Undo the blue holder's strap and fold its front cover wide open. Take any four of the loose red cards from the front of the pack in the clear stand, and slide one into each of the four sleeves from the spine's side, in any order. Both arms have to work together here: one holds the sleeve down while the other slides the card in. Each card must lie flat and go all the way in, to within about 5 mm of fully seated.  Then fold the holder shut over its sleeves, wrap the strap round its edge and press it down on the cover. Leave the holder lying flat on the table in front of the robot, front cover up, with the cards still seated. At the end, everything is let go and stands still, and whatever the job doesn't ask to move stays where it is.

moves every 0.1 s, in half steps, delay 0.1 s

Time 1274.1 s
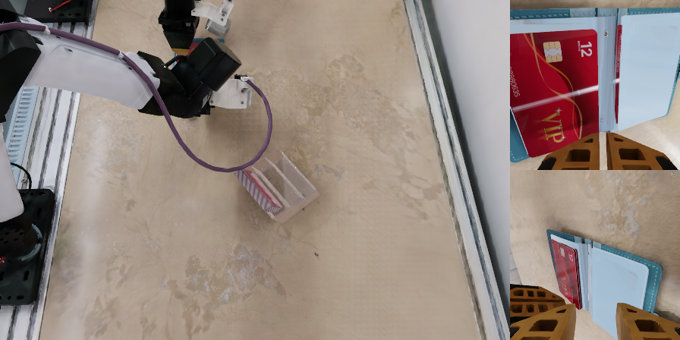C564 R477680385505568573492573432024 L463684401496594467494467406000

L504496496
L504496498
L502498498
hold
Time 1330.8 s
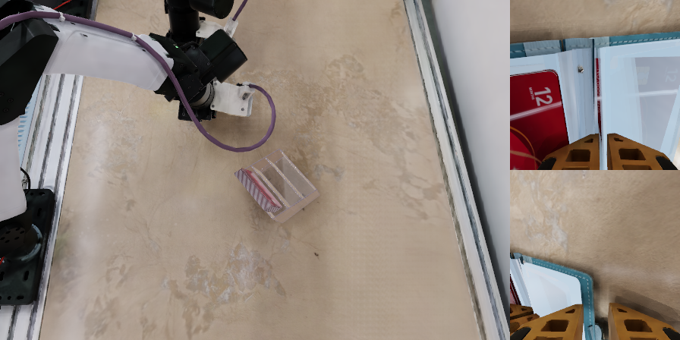C564 R477690379503587548488548413014 L465691396499596471493471404000

R506478514506498496500 L496504496492502500500
R506476514508498494500 L496504496492502500500
R506476514508498496500 L496504496492502500500
R506478514508498496500 L496504496492502500500
R506476514508498494500 L496504496492502500500
R506476514508498494500 L496504496492502500500
R506476514508498496500 L496504496492502500500
R506476514506498496500 L496504496492502500500
R506478514506498496500 L496504496492502500500
R506478514506498496500 L496504496492502500500
R506478514508498496500 L496504496492502500500
R506476514508498496500 L496504496492502500500
R506476514506498496500 L496504496492502500500
R506478514506498496500 L496504496492502500500
R506476514508498496500 L496504496492502500500
R506476514506498496500 L496504496492502500500
R506476514506498496500 L496504496492502500500
R506476514508498496500 L496504496492502500500
R506478514506498496500 L496504496492502500500
R506476514508498496500 L496504496492502500500
R506478514506498496500 L496504496492502500500
R506476514506498496500 L496504496492502500500
R506478514506498496500 L496504496492502500500
R506478514508498496500 L496504496492502500500
R506476514508498496500 L496504496492502500500
R506476514506498496500 L496504496492502500500
R506476514506498496500 L496504496492502500500
R506478514508498496500 L496504496492502500500
R506478514506498496500 L496504496492502500500
R506478514506498496500 L496504496492502500500
R506478514508498496500 L496504496492502500500
R506476514508498496500 L496504496492502500500
R506476514506498496500 L496504496492502500500
R506478514506498496500 L496504496492502500500
R506476514506498496500 L496504496492502500500
R506474514506498496500 L496504496492502500500
R506472514506498496500 L496504496492502500500
R506470512506498496500 L496504496492502500500
R506470514508498496500 L496504496492502500500
R506470514506498496500 L496504496492502500500
R506470514506498496500 L496504496492502500500
R506470512506498496500 L496504496492502500500
R506470512506498496500 L496504496492502500500
R506470514506498496500 L496504496492502500500
R506470514506498496500 L496504496492502500500
R506470512506498496500 L496504496492502500500
R506470512508498496500 L496504496492502500500
R506470514506498496500 L496504496492502500500
R506470512506498496500 L496504496492502500500
R506470512506498496500 L496504496492502500500
R506470512506498496500 L496504496492502500500
R506470512506498496500 L496504496492502500500
R506470512506498496500 L496504496492502500500
R506474512506498496500 L496504496492502500500
R502482510 L496504496492502500500
R498494504 L496504496492502500500
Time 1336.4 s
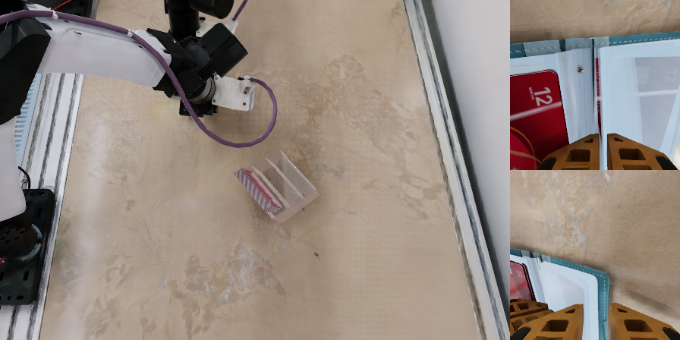C564 R478686381505586550490551414014 L465691396499596471493471404000

R496500502 L496504496492502500500
L496504496492502500500
L496504496492502500500
L496504496492502500500
R498504500 L496504496492502500500
R500506500 L496504496492502500500
R500510500 L496504496492502500500
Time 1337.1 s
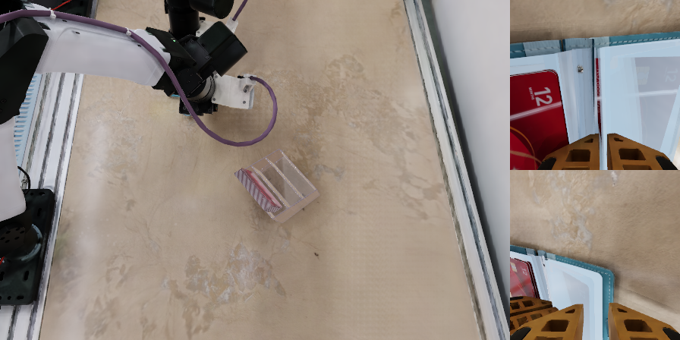C564 R478686381504586551490551415014 L465691396499596471493471404000

R502512502 L496504496492502500500
R502516502 L496504496492502500500
R502518502 L496504496492502500500
R502518502 L496504496492502500500
R502518502 L496504496492502500500
R502518502 L496504496492502500500
R502518502 L496504496492502500500
R502516502 L496504496492502500500
R500518500 L496504496492502500500
R498518498 L496504496492502500500
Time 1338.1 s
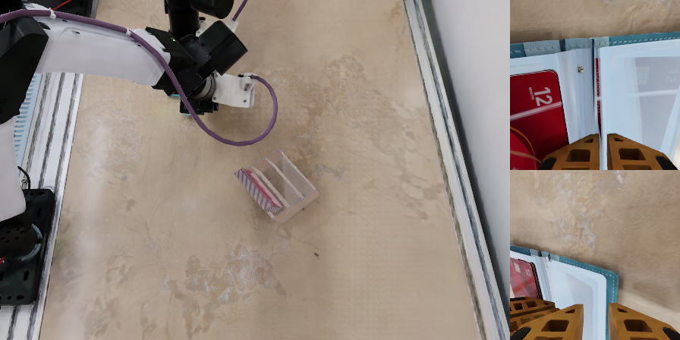C564 R478685382505585552491552415014 L465691396499596471493471405000

R496518496 L496504496492502500500
R496520496 L496504496492502500500
R496520496 L496504496492502500500
R496520496 L496504496492502500500
R496520496 L496504496492502500500
R496520496 L496504496492502500500
R496518496 L496504496492502500500
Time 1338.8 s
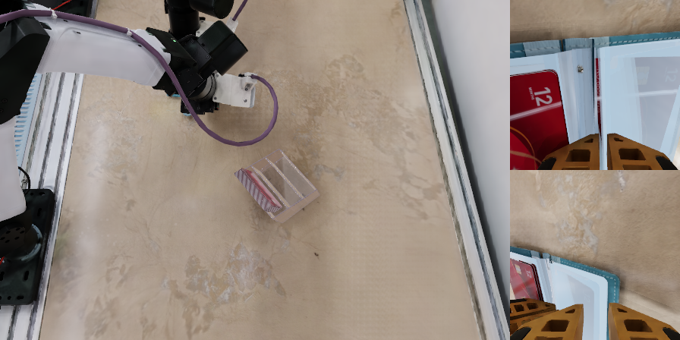C564 R478686382505585552491552415014 L465691396499596471493471405000

R496510496 L496504496492502500500
R498504498 L496504496492502500500
R498502498 L496504496492502500500
R496502498 L496504496492502500500
R496502498 L496504496492502500500
R496502496 L496504496492502500500
R496504496 L496504496492502500500
R496504496 L496504496492502500500
R496504496 L496504496492502500500
R496504496 L496504496492502500500
R496504496 L496504496492502500500
R496504496 L496504496492502500500
R496504496 L496504496492502500500
R494506496 L496504496492502500500
R494508496 L496504496492502500500
R494508498 L496504496492502500500
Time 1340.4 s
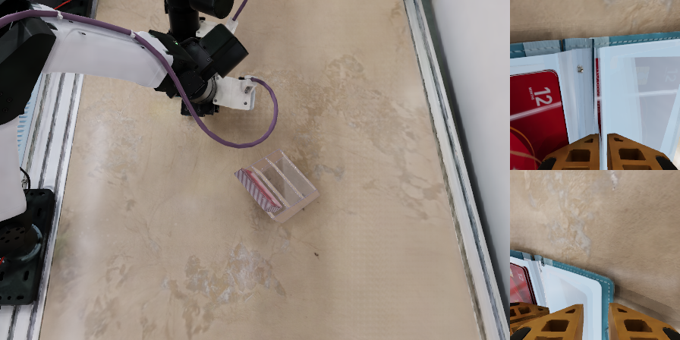C564 R478688381505586551490551415014 L465691396499596471493471405000

R496506500 L496504496492502500500
R496506500 L496504496492502500500
R496506502498500502500 L496504496492502500500
R496504500 L496504496492502500500
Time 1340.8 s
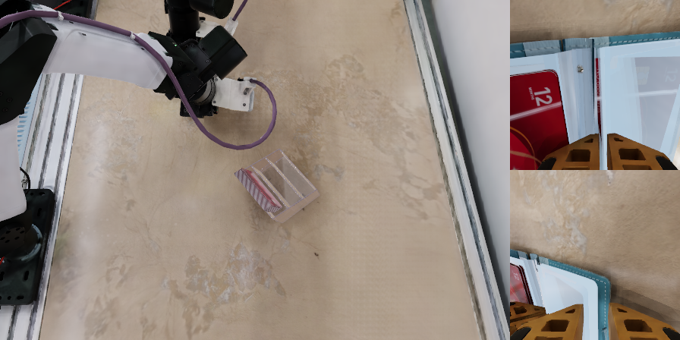C564 R478688381504586551491551415014 L465691396499596471493471405000

R498504500 L496504496492502500500
L496504496492502500500
L496504496492502500500
L496504496492502500500
L496504496492502500500
L496504496492502500500
L496504496492502500500
L496504496492502500500
R500498500 L496504496492502500500
R502496500500502498500 L496504496492502500500
R502496500 L496504496492502500500
R502494500 L496504496492502500500
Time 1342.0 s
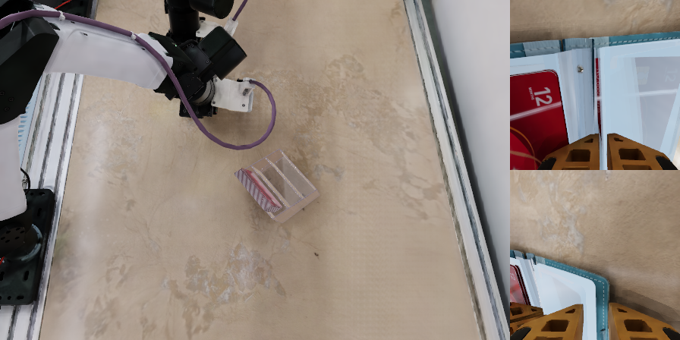C564 R477689382504586551490551415014 L465691396499596471493471405000

R502494500 L496504496492502500500
R502494498 L496504496492502500500
R504494498 L496504496492502500500
R504494498 L496504496492502500500
R504494498 L496504496492502500500
R504494498 L496504496492502500500
R504494498 L496504496492502500500
R504494498 L496504496492502500500
R504494498 L496504496492502500500
R504494498 L496504496492502500500
R504494498 L496504496492502500500
R502496498 L496504496492502500500
R502496500 L496504496492502500500
R502494500 L496504496492502500500
R502494500 L496504496492502500500
R502494500 L496504496492502500500
R502494500 L496504496492502500500
R502494500 L496504496492502500500
R502496500 L496504496492502500500
R502496500 L496504496492502500500
R502496500 L496504496492502500500
R502496500 L496504496492502500500
R502496500 L496504496492502500500
R502496500 L496504496492502500500
R502496500 L496504496492502500500
R502496500 L496504496492502500500
R500496500 L496504496492502500500
L496504496492502500500
L496504496492502500500
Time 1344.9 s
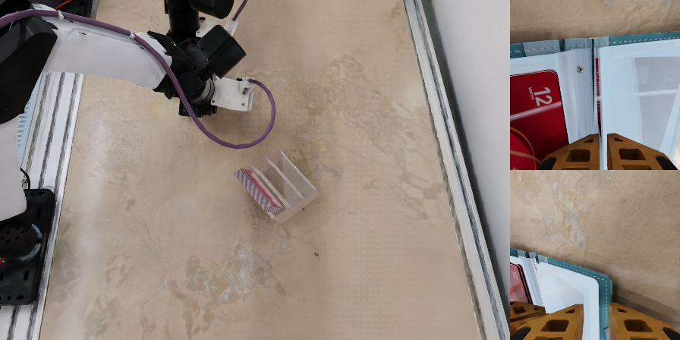C564 R477688382504586551490551415014 L465691396499596471493471405000

L496504496492502500500
L496504496492502500500
L496504496492502500500
L496504496492502500500
L496504496492502500500
L496504496492502500500
R498500504500498500500 L496504496492502500500
R494500506 L496504496492502500500
R490500510500496500500 L496504496492502500500
R488500510 L496504496492502500500
R488500510500496500500 L496504496492502500500
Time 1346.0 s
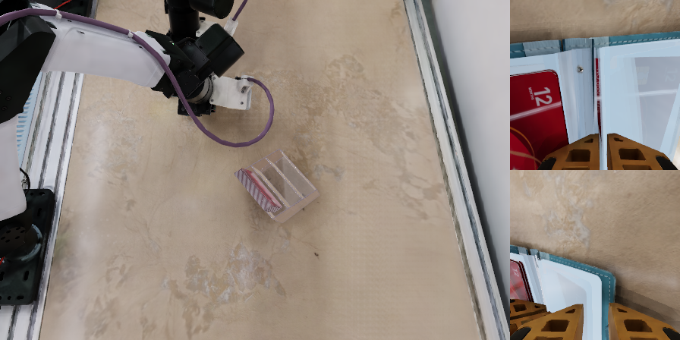C564 R476688382504586551491551415014 L465691396499596471493471405000

R490500510500496502500 L496504496492502500500
R488500510502494502500 L496504496492502500500
R486500512502494502500 L496504496492502500500
R486500512502494502500 L496504496492502500500
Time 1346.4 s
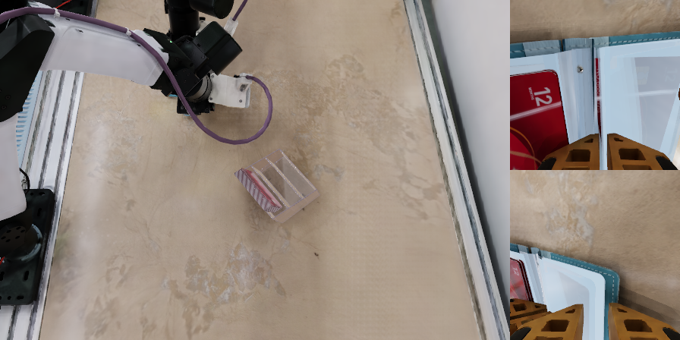C564 R476688383505586551492551414014 L465691396499596471493471405000

R486500510502494502500 L496504496492502500500
R486500510502494504500 L496504496492502500500
R486502508502494504500 L496504496492502500500
R486500508502494504500 L496504496492502500500
R486502508502496504500 L496504496492502500500
R486500508502496504500 L496504496492502500500
R486500508502494504500 L496504496492502500500
R486502508502496504500 L496504496492502500500
R486502508502496504500 L496504496492502500500
R486502508502496504500 L496504496492502500500
R486502506502496506500 L496504496492502500500
R486502506502496506500 L496504496492502500500
R486502506502496506500 L496504496492502500500
R486502506502496506500 L496504496492502500500
R486502506502496506500 L496504496492502500500
R486502506502496506500 L496504496492502500500
R486500506502496504500 L496504496492502500500
R486502506502496504500 L496504496492502500500
R488502506502496504500 L496504496492502500500
R488502506502496504500 L496504496492502500500
R488502506502496504500 L496504496492502500500
R488502506502496504500 L496504496492502500500
R488502506502496504500 L496504496492502500500
R488502506502496504500 L496504496492502500500
R490500506502496504500 L496504496492502500500
R492498506 L496504496492502500500
R492496508 L496504496492502500500
R494494510 L496504496492502500500
R496492510504496502500 L496504496492502500500
R498490512 L496504496492502500500
R498490512 L496504496492502500500
R498490512 L496504496492502500500
R498490512 L496504496492502500500
R498490512 L496504496492502500500
R498490512 L496504496492502500500
R498490512 L496504496492502500500
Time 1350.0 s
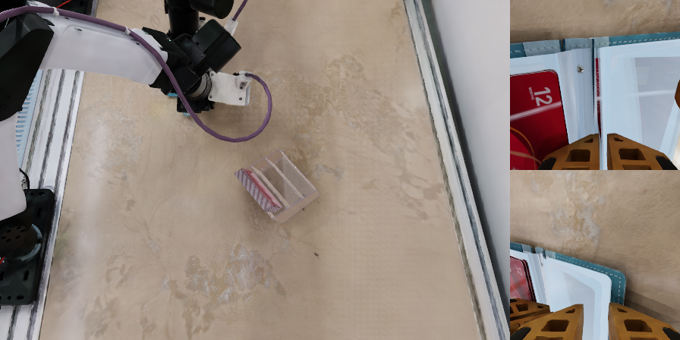C564 R476688384505586551493551414014 L465691396499596471493471405000

R500492510 L496504496492502500500
R500494510 L496504496492502500500
R500494510 L496504496494502500500
R500494510 L496504496494502500500
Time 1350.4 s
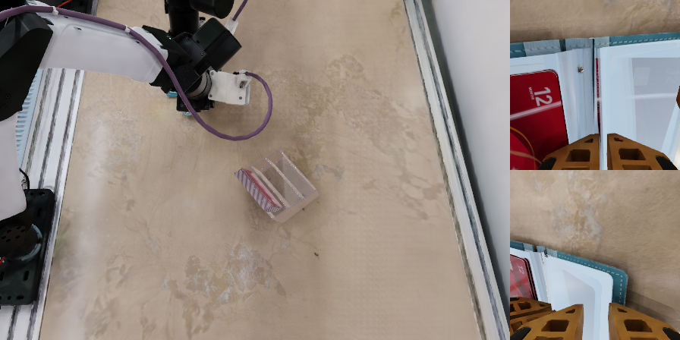C564 R476688384505586550493551414014 L465691396499596471493471405000

R500494510 L496504496494502500500
R502494510 L496504496494502500500
R506496508 L496504496494502500500
R510496508 L496506496494502500500
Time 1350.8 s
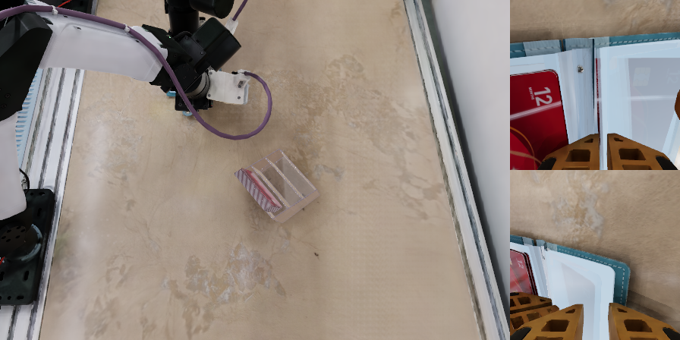C564 R475688384503586551493551414014 L465691396499596471493471405000

R510496508 L496506496494502500500
R510496508 L496504496494502500500
R510496508 L498500498494502500500
R510496508 L498496498494502500500
R510496508 L498490498494502500500
R510496506 L498486500494502500500
R510496508 L498482500494502500500
R510496508504500494500 L498476500494502500500
R512498506502502494500 L500472500494502500500
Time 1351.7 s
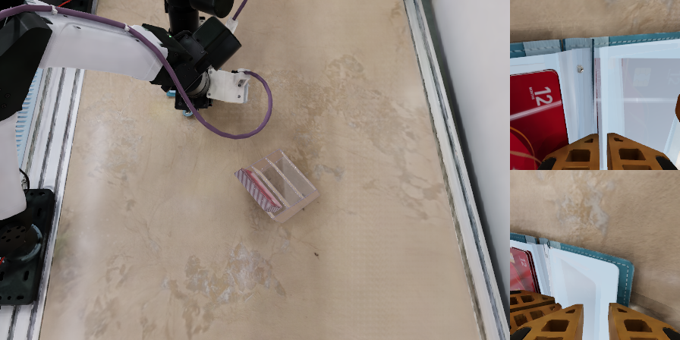C564 R474687385502586552493552415014 L465691396499596471493471405000

R514498502500502494500 L500468498492502500500
R520500498500504492500 L502464496492502498500
R524500494498506492500 L504460494492502496500
R526502492496506490500 L504456492490504496500
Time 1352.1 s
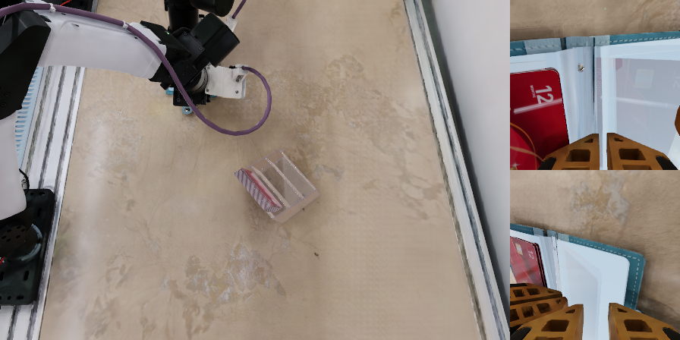C564 R473686387499584554494554416014 L465690397497596472495472404000

R530504491496508490500 L506452490490504496500
R532506487494510490500 L508450488490504494500
R534508481492510490500 L510448486488504492500
R536514475490512490500 L516450482486502490500
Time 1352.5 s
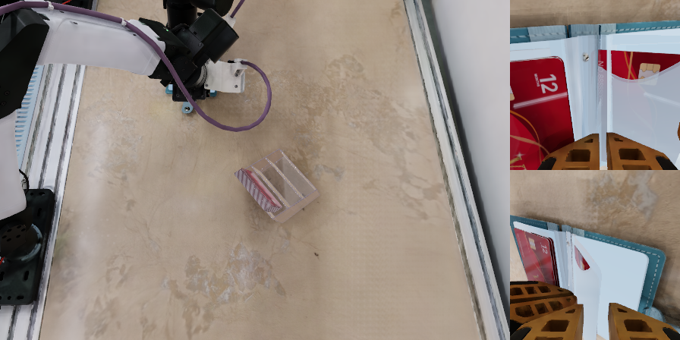C564 R472684389498582557496557418014 L463690398494596474495474404000

R535516471488512490500 L518450482486502488500
R535520469488514490500 L520450480484502488500
R535520469488514490500 L520450480484502488500
R535520469488514490500 L520450480484502488500
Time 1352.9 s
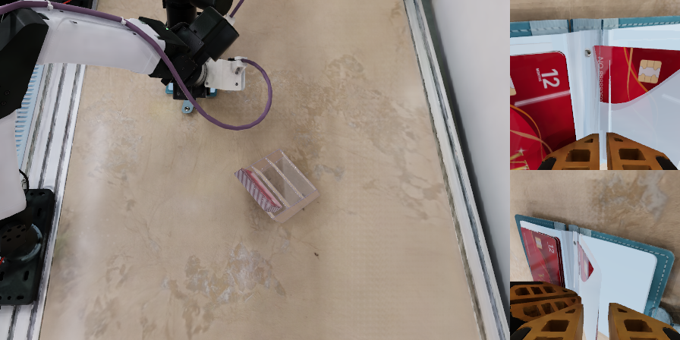C564 R472683390498582558497558418014 L463690399494596474495474404000

R535520467486514490500 L520450480484502488500
R535522467486514490500 L520450480484502488500
R533522467486514490500 L520450480484502488500
R533522465486514490500 L520456480486502488500
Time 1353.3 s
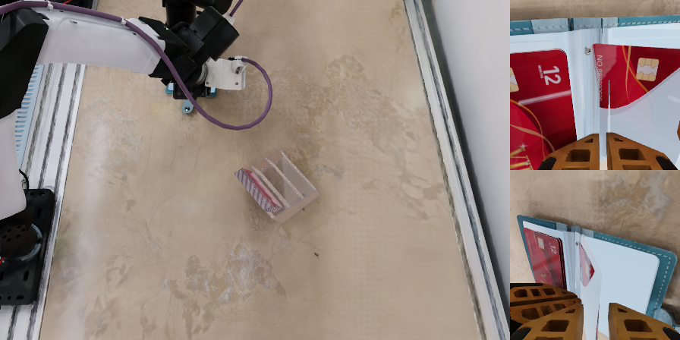C564 R472683390498581558497558419014 L463688399495596474495474404000

R533522467486514490500 L516468480488502492500
R533522465486514490500 L508486486492502496500
R533522465486514490500 L502496490494502500500
R533522465486514490500 L502496490494502500500
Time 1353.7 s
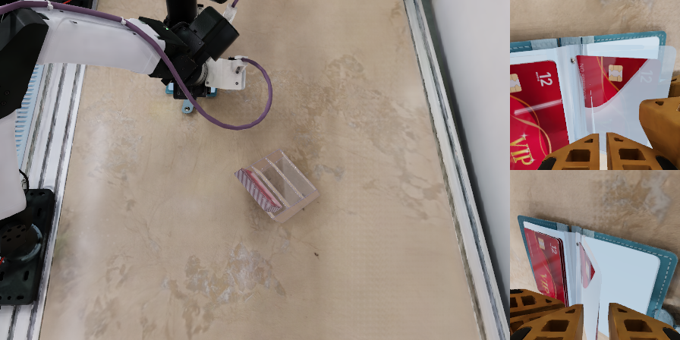C564 R472683390498581558497558419014 L465684397499596471493471405000

R533522465486514490500 L502496490494502500500
R533522465486514490500 L502496490494502500500
R531522465486514492500 L502496490494502500500
R527522468486512492500 L502496490494502500500
R523522470486512494500 L502496490494502500500
R519520470486510494500 L502496490494502500500
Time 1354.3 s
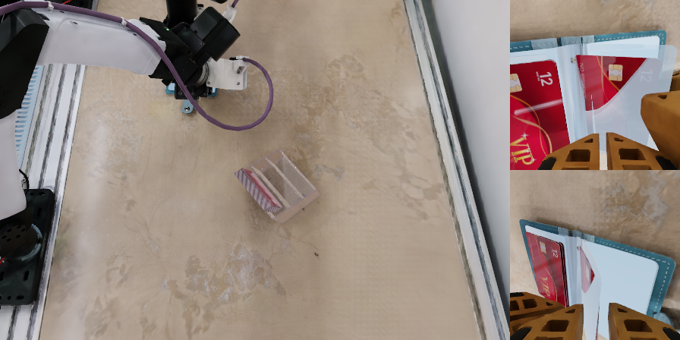C564 R473683390499581558497558419014 L465684397499596471493471405000

R519520472486510494500 L502496490
R519520472486510494500 L504498492
R517520472488510496500 L504498492
R517520472488510496500 L504498492
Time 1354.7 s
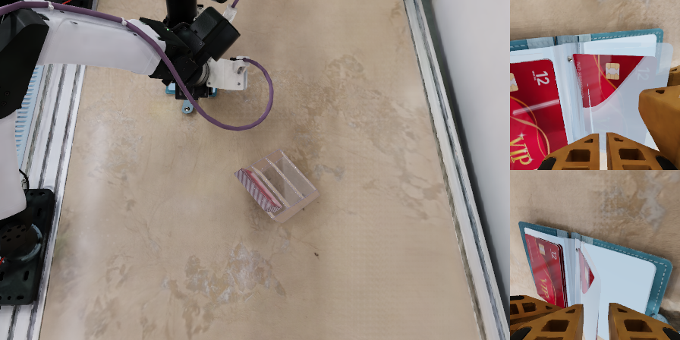C564 R474683390500581558497558419014 L465684397498595470493470405000

R517520472488510496500 L504498492
R517520472488510496500 L504498492
R508510486494506498500 L502492502494500500500
R500500500500500500500 L500486512490500500500
R498498502500508500500 L498482524486500500500
R500496500498518500500 L495484534484500500500
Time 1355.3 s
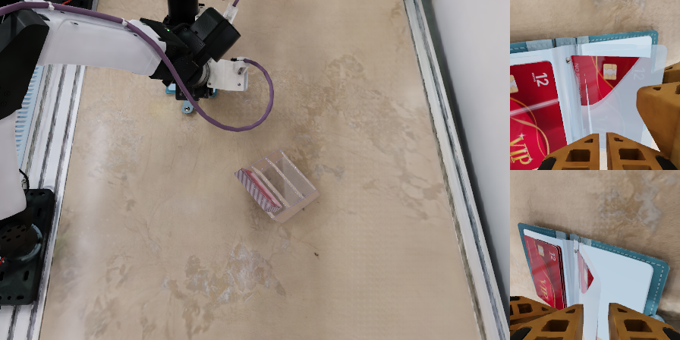C564 R474683390500581558497558419014 L466682397498594466493466406000

R504496498498518500500 L487494544484502502500
R502492498496514498500 L481508548484502504500
R506484502496510496500 L479512550484504506500
R506482502496508494500 L483510546482506504500
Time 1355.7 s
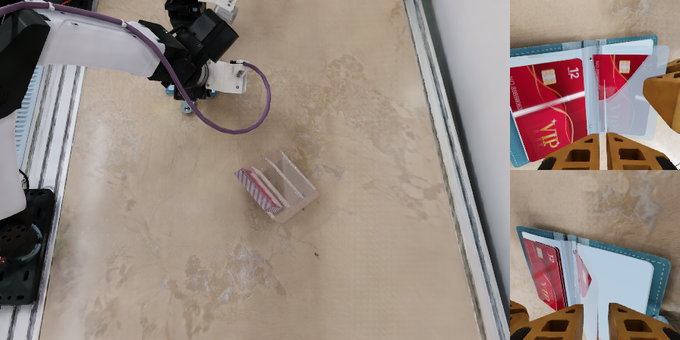C564 R473684390501581559492558419014 L466680404499591458495458409000

R508480502496508494500 L487506544480506502500
R508478504496508494500 L483506542478506502500
R510476504496508494500 L479506542478506504500
R512472506498506494500 L479506542478506504500
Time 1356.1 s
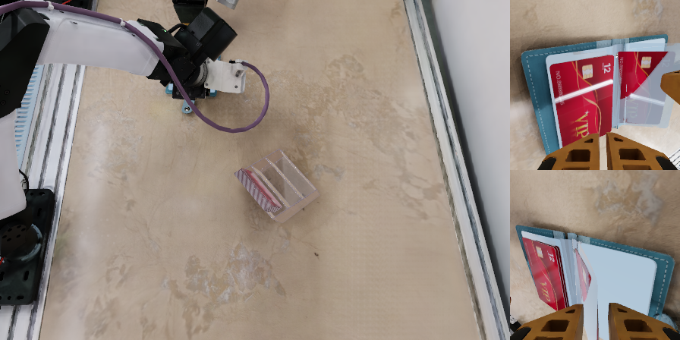C564 R473684391501581558491558419014 L468679412499586449496449414000

R512472506498506494500 L479506538480508504500
R514470506498506492500 L471508533482508506500
R512474506496506494500 L466512525484508510500
R510476504496506494500 L462514513488506512500
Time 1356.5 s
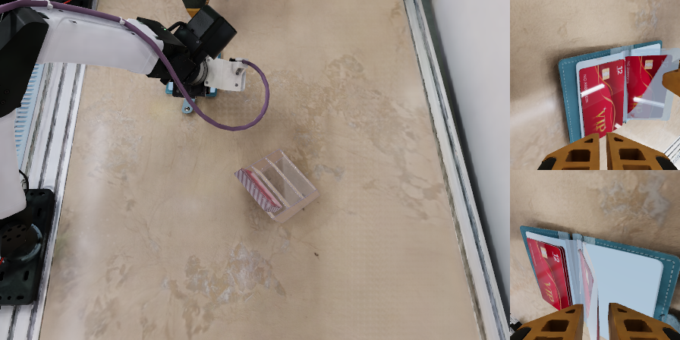C564 R473684392501581559491558419014 L470678419502581441493441419000

R510476504496506494500 L462518509490506514500
R508480500496506494500 L462520509492506514500
R510480500496506496500 L464522515492504516500
R510478500496506496500 L464524515492502516500
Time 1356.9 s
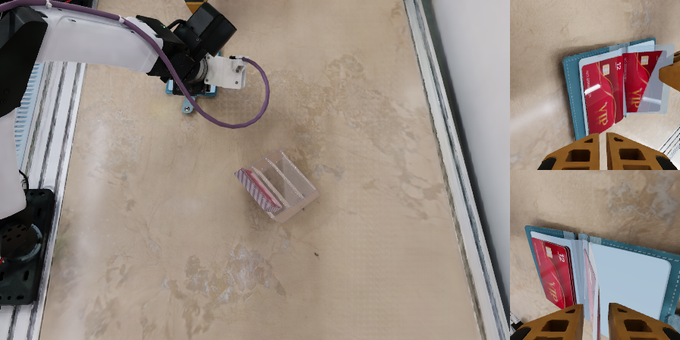C564 R473683392501581559491559420014 L470676421502578437490438422000

R510478500496506494500 L464524515490502518500
R510480500494506496500 L464524509492502518500
R508480500494506496500 L464524503494502518500
R508480500494506496500 L464522497496502518500
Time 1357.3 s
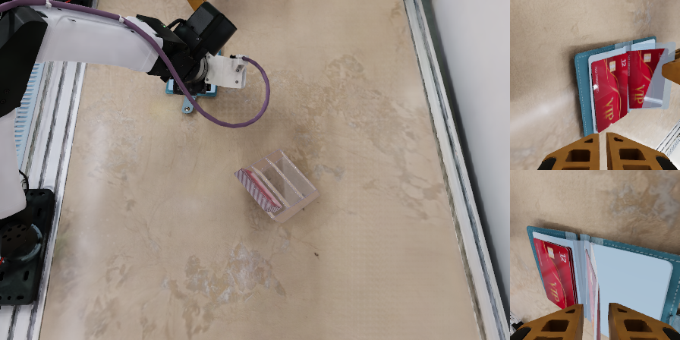C564 R473682393501581559491559420014 L470676424503576435490435424000

R506484498494506496500 L466522495496502518500
R506484496494506496500 L468522497498502518500
R508484496494506496500 L468524497498502518500
R508484496494506496500 L468522497498500518500
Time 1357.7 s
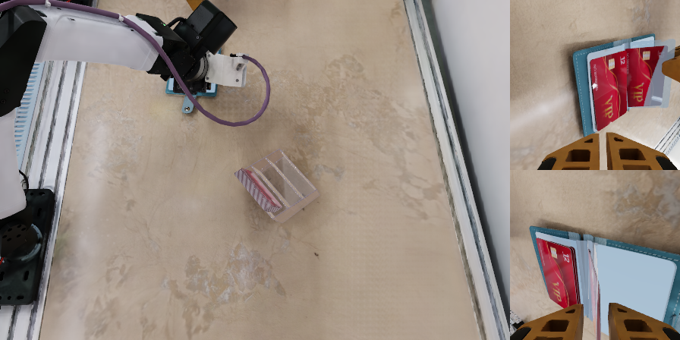C564 R474682393501581559492559420014 L469677424502575434490435425000

R508484496494506496500 L470522497498500516500
R508484496494506496500 L470522497498500516500
R506484496494506496500 L470520497498500516500
R506486498496506496500 L470522497498500516500
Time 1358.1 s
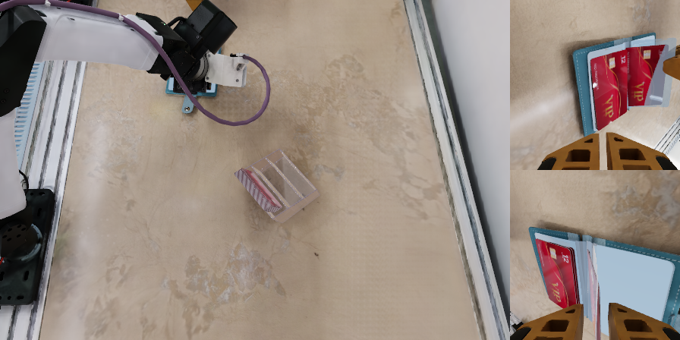C564 R474682393502581558491558419014 L469677424501575434490435425000

R504486498498504496500 L470522497498500516500
R504486498 L470520497498500516500
R504484498 L470522497498500516500
R504484500 L470522497498500516500
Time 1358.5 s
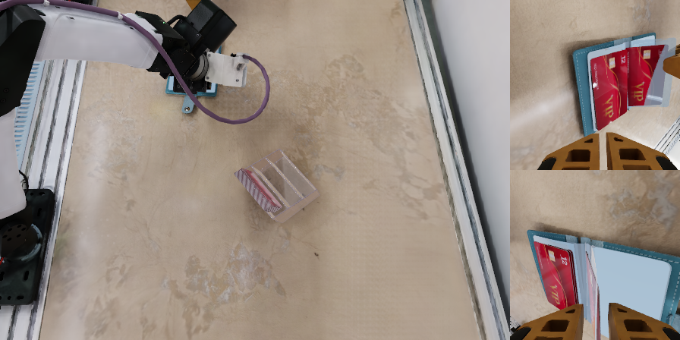C564 R474682392503582557491557419014 L469677424501575434490435425000

R502484500 L470522497498500516500
R502484500 L470522497498500516500
R502484500 L470522497498500516500
R504484500 L472520497498500516500
R502484500 L478514500500500512500
R504486500 L488506500500500506500
R502488500 L492502500
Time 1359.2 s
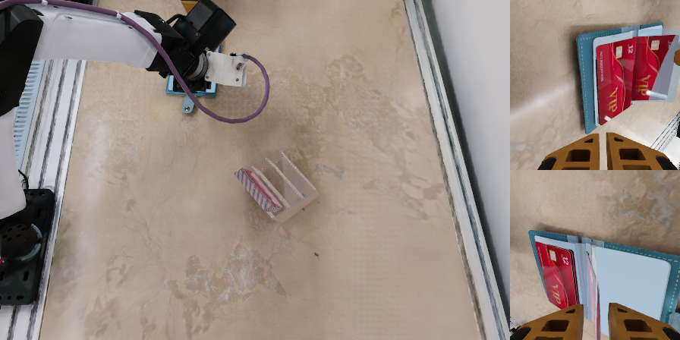C564 R474682392504582557491557419014 L466679424497575434493434425000

R502490500 L492502500
R502490500 L492502500
R502490500 L494502500
R502490500 L494500500
R502492500
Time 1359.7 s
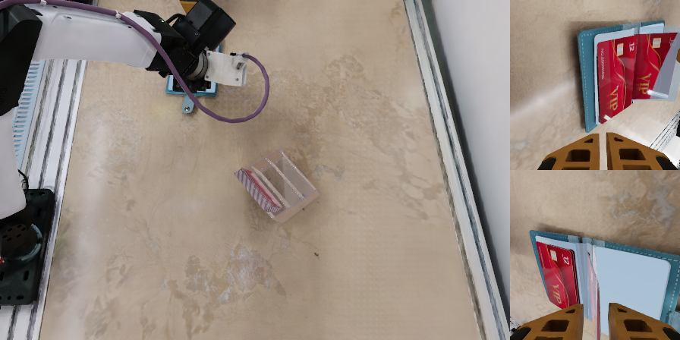C564 R474681392504582557490557419014 L466679424497575434494434425000

R502494500
hold
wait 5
R502502504494502502500 L500496486494486498500
R502504506488502502500 L498494474488472498500
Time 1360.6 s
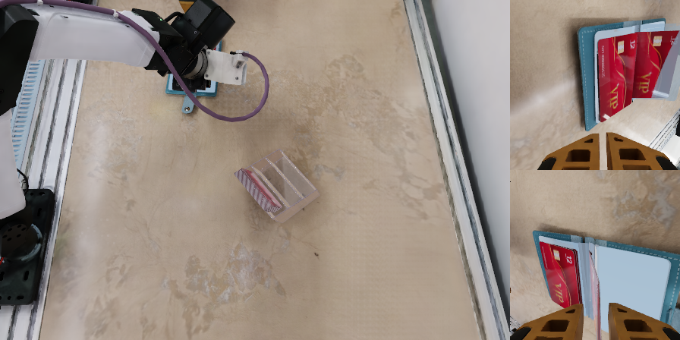C564 R474680392505582557490557418014 L465680424496575434495433426000

R504506508484502502500 L503490464484462494500
R500518504480502506500 L523482460484456488500
R498532498474502510505 L535482461486454484500
R498546494468502511505 L541484463488450484500
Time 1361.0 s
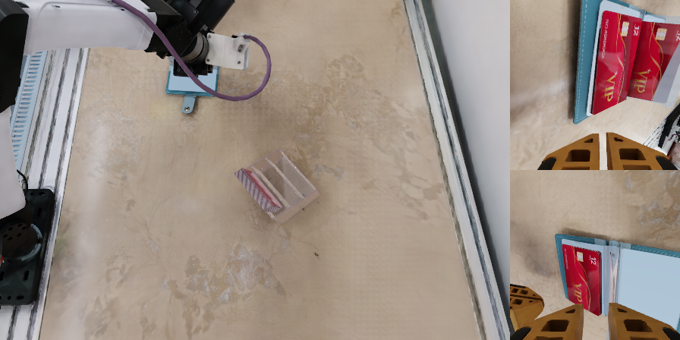C564 R476674396508583555492555417015 L459681420504571430510430429000

R496556490464502513505 L543482465488448482500
R492560488462502513500 L549478465488448480500
R492558486460502513500 L555476469490450478500
R492556486460502513500 L560476473490450478500
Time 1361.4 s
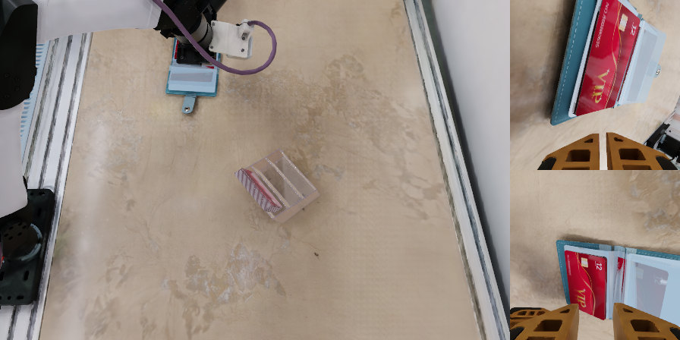C564 R478673398507589546492546412020 L457682414519568429525426437000

R492556484460502513500 L562474475492450476500
R492558482460504513500 L562472477492448474500
R490560480460504513505 L564468477491448472500
R490562478460504513505 L566464479491448472500
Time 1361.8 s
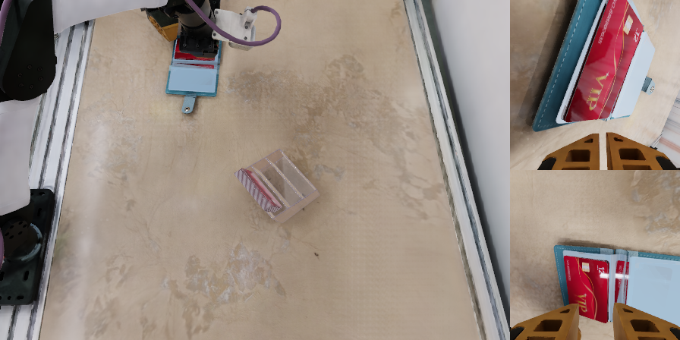C564 R479673401507593535491536407021 L457684410531566432535425444000

R488560476466502513500 L566460485491456472500
R486560474468502513500 L566456487491460472500
R488560474470502513500 L560460489491460472500
R490558480470502511500 L552466487492462474500
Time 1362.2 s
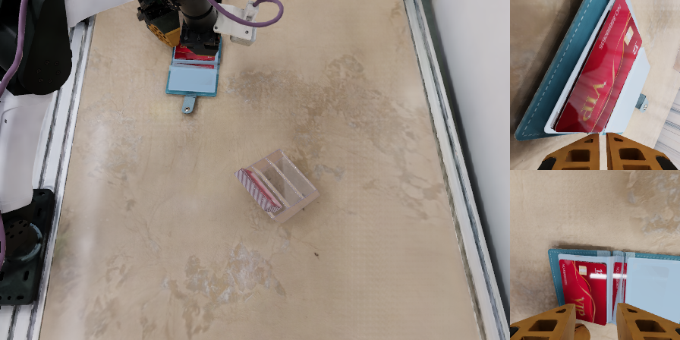C564 R479673401506596527491527404024 L459685407543565437542424450000

R490558480474502512500 L548466491492468476500
R486558478476502512500 L552464495492472478500
R486558474480502512500 L550462499492478478500
R490554480484500510500 L542464497494484480500
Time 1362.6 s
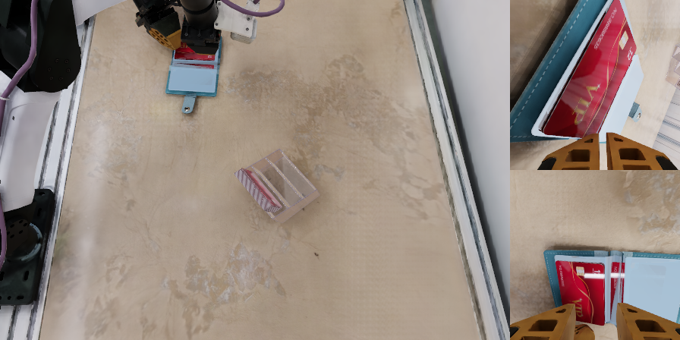C564 R479674401505597522490522403024 L460685406549563440545423455000

R492552484488500510500 L538462495494490480500
R494552486488500510500 L536464495494490480500
R492552484488500510500 L536464493494492480500
R492552486488500510500 L536464495496490480500
R492552486488500510500 L536464495496490480500
R492552484488500510500 L536464495496490480500
R492552486488500510500 L536464493494492480500
R492552486488500510500 L536464493494492480500
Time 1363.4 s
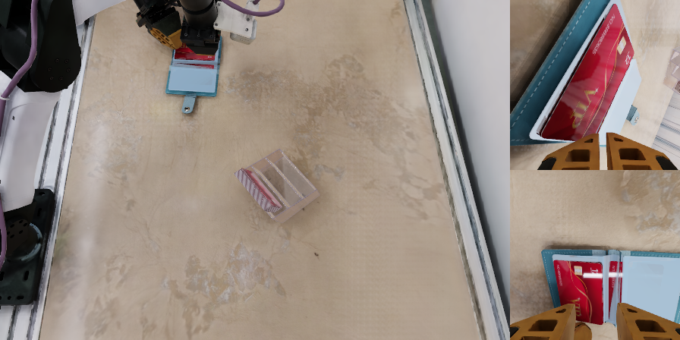C564 R479674401505598522490522403024 L461684406550563441545422456000

R492552484488500510500 L534464493494492480500
R494552486488500510500 L534466495496492482500
R492552484488500510500 L532468495496492482500
R492552486488500510500 L532468495494492482500
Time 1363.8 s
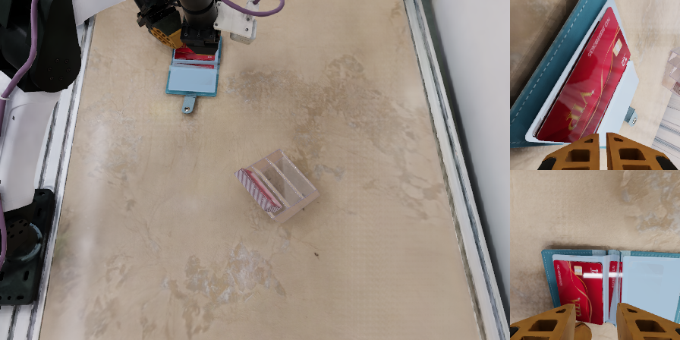C564 R479674401505598522490522403024 L461684406551562441544422456000

R492552486488500510500 L532468495494492482500
R492552486488500510500 L530468495494492482500
R492552486488500510500 L530468495496492484500
R492552484488500510500 L528470495496494484500
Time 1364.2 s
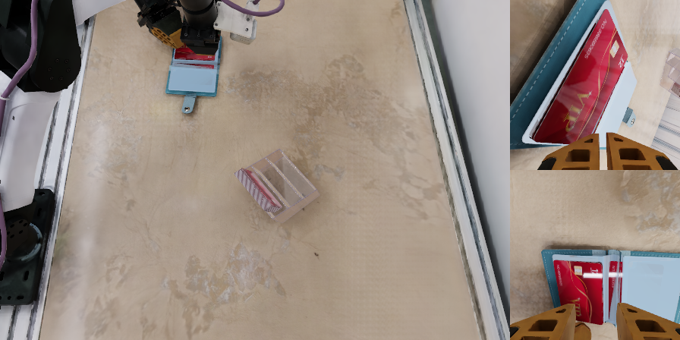C564 R479674401505598521490522403024 L461684406552562441544421456000

R494548486488500508500 L528470495496494484500
R494534486490500506500 L528470495496494484500
R496522488494500504500 L528470495496494484500
R496520488494500504500 L528470495496494484500
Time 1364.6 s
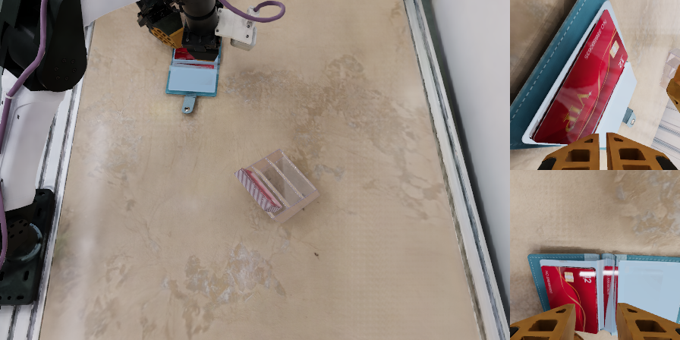C564 R479678401503598519490519402024 L461684406552562441544421456000

R496520488494500504500 L528470495496494484500
R496520488494500504500 L528470495494494484500
R496520488494500504500 L524474494494496488500
R496520488494500504500 L518480494496496490500
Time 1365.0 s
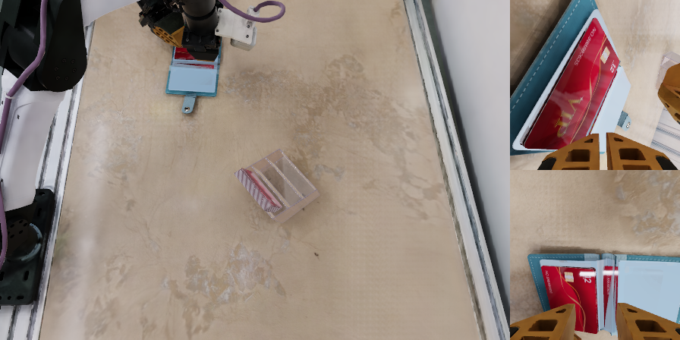C564 R479678401503598519490519402024 L463682406555560442542420457000

R496520488494500504500 L512484496498498494500
R496518490494500504500 L512486496498498494500
R496516490494500504500 L510488496
R496510492 L510488496
